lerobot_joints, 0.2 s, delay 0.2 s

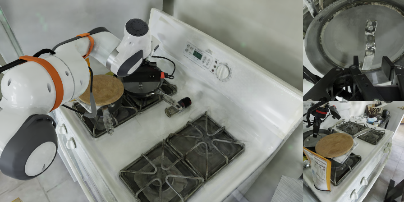R joints 18 35 3 -78 16 134 -42, 749 313 113, 25 33 -91, -78 62 1, 43. Camera 288 -301 791, 44 51 -74, 76 -65 0
{"j1.pos": 17.7, "j2.pos": 35.3, "j3.pos": 2.7, "j4.pos": -78.0, "j5.pos": 16.3, "j6.pos": 133.5, "j7.pos": -41.8, "grip.pos": 48}

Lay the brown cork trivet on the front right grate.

{"j1.pos": 9.6, "j2.pos": 31.3, "j3.pos": 6.1, "j4.pos": -74.1, "j5.pos": 26.3, "j6.pos": 116.6, "j7.pos": -41.8, "grip.pos": 48}
